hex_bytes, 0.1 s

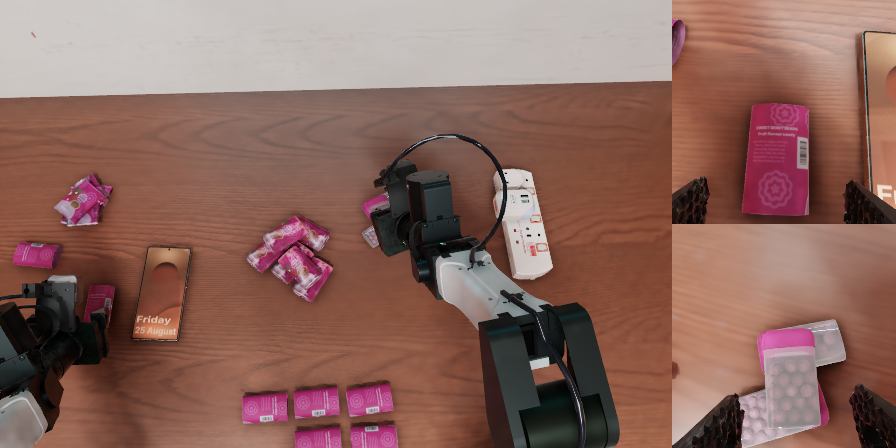R 96 841 406, -26 73 63, 93 0 38, 54. L -389 860 236, -1 73 69, 100 -1 2, 60. Camera 920, 0 91 42, 100 0 0

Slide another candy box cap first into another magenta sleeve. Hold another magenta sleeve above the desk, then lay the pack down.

8008008008008008006BB8008008008008008005ED
